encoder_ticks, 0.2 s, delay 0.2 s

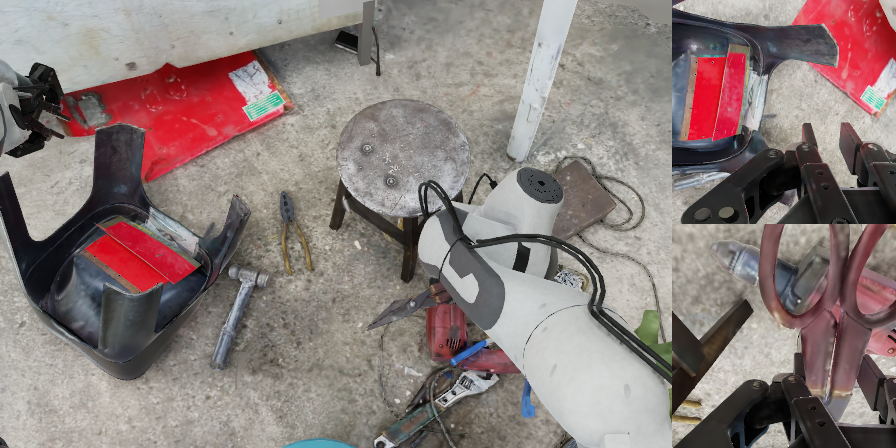R joints 23 11 -9 -128 20 132 -126, 488 -139 143, -15 19 -97, -82 -58 1, 42. L joints 31 -18 -6 -123 -12 121 127, 503 497 434, 34 -1 -94, 93 -15 33, 24. Camera 82 -26 1226, 41 9 -91, 22 -97 0
2313,2171,1944,594,2278,3545,611,42,2403,1838,1979,654,1909,3419,3496,24

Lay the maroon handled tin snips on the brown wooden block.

2261,2266,1923,736,2262,3466,549,2,2396,1859,1980,675,1898,3389,3501,24
